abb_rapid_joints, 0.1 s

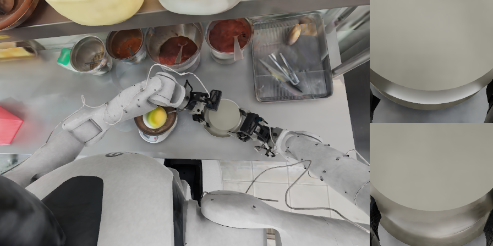R joints -81 15 29 -110 -48 -20 -45, 263 -301 59, 45 81 -38, 88 -48 1, 101. L joints 34 -89 -21 -80 43 -38 -48, 298 -219 55, -19 -72 -67, -97 26 0, 104. Camera 147 -201 696, 17 15 -97, 2 -99 -15
T_ROB_R: MoveAbsJ [-80.9,15.3,29.0,-110.2,-48.4,-19.6,-44.7], vmax, fine, tool0;
T_ROB_R: g_MoveTo 100.6;
T_ROB_L: MoveAbsJ [34.3,-88.6,-20.7,-79.9,42.8,-38.3,-48.3], vmax, fine, tool0;
T_ROB_L: g_MoveTo 104.1;

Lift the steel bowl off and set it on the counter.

T_ROB_R: MoveAbsJ [-80.9,14.9,29.2,-110.5,-48.7,-19.8,-44.5], vmax, fine, tool0;
T_ROB_R: g_MoveTo 96.0;
T_ROB_L: MoveAbsJ [34.4,-89.1,-20.6,-80.1,42.5,-38.6,-47.9], vmax, fine, tool0;
T_ROB_L: g_MoveTo 97.3;
